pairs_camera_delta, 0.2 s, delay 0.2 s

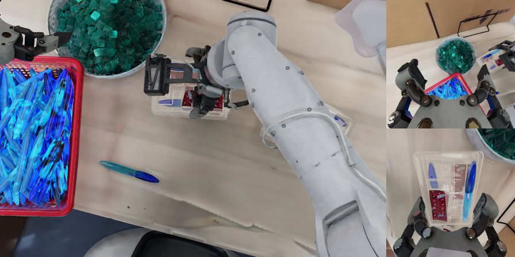R 3 -82 895, -34 13 93, 5 -99 16, 117. L -251 -184 732, 43 -58 69, 86 50 -11, 121. Camera 926, 0 -16 -99

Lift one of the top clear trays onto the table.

R: position x=-2 y=-1 z=+0 rotation rx=+0.3 ry=-0.1 rz=+0.0 grip=-9
